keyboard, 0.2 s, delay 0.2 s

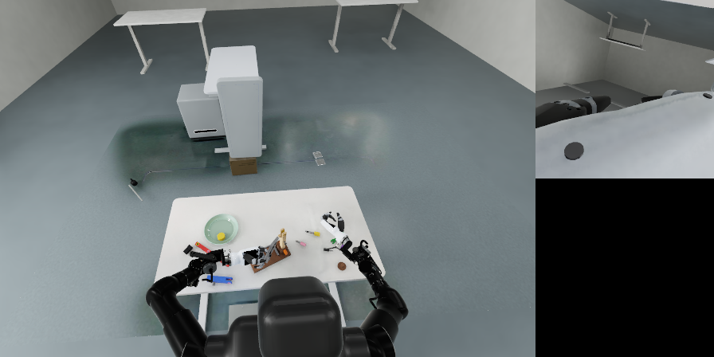R 327 1052 648, 35 18 92, -92 25 30, 27, tips -26 117 185, -32 168 206, -38 125 157, -59 130 148, -79 136 140. L -26 974 378, 81 -45 -38, 57 46 67, 24, tips 10 116 196, 12 175 203, 23 127 151, 45 133 146, 66 138 140. Camera 1238, -2 76 65, 100 2 0

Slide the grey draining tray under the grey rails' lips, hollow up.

R> z4 L> a1 r6 s2 l1 x24
